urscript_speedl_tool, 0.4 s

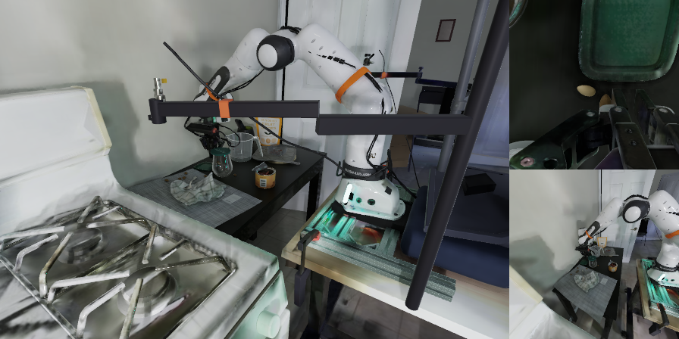R -204 500 1281, 0 100 1, -88 -1 47, 16. Camera 539, 0 41 91, 100 0 0

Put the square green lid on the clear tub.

speedl(in_tool([0.000, 0.001, 0.000, 0.00, 0.00, 0.00]), a=5)
rq_move(208)
